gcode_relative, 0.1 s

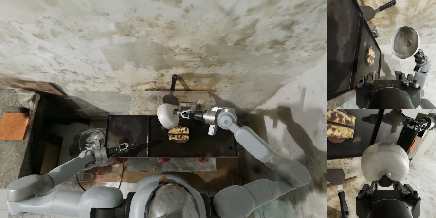R 468 -56 316, 32 81 -50, -38 59 72, 39. L 306 167 191, 32 -94 -12, 4 -12 99, 54. Camera 74 30 1326, 38 -1 -93, 1 -100 2

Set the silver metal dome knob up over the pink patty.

T1 G91 G1 X-2.3 Y-3.1 Z-1.6 A-1.9 B-1.1 C0.8 S0.0
T2 G91 G1 X-11.3 Y-2.8 Z-7.8 A2.2 B0.1 C-1.3 S53.8
